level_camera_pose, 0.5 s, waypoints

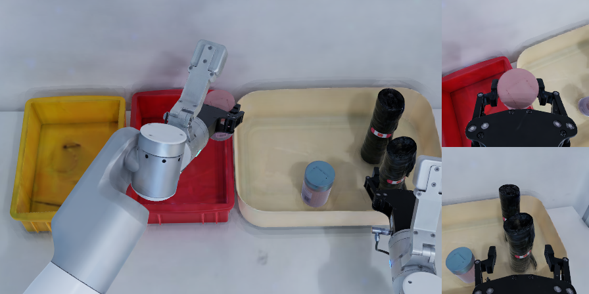R 277 885 503, 13 34 93, 99 0 -14, 69. L -4 865 628, 30 58 76, 93 -1 -36, 50. Camera 1039, 0 84 54, 100 0 0
R569721376513534593599500486069 L499716407530558576593499464050

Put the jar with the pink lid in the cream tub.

R569721374513535593599500486070 L516717401537557573589500455006
